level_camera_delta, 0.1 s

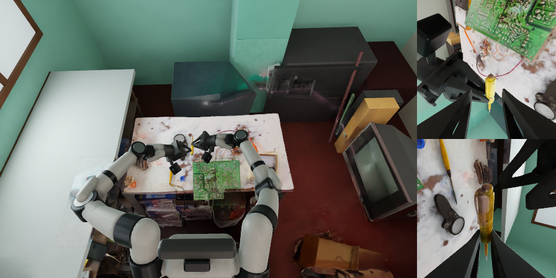R -100 1035 620, -87 48 13, -48 -88 7, 13. L -130 1009 563, 72 63 29, -64 77 -7, 37. Camera 1239, -2 85 53, 100 3 0

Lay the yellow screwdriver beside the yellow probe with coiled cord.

R500500500500500500487 L506510505500498502501
